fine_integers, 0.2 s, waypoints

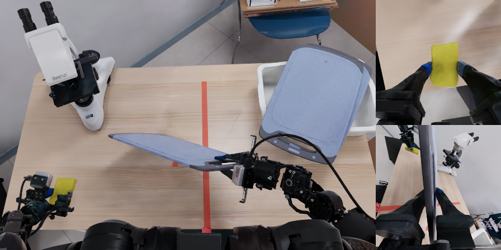R 229 -31 235, 35 90 -27, 86 -19 48, 7. L 187 434 87, 57 -11 -81, -18 -98 1, 51. Camera -3 1 994, 40 5 -91, -1 -100 -6
22864,-3078,23546,-14533,-16927,-15887,692,18658,43378,8656,29244,-2595,9363,5127

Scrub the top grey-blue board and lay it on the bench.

21495,-2935,23779,-15412,-15342,-14477,0,18722,43427,8725,29305,-2618,9373,1001
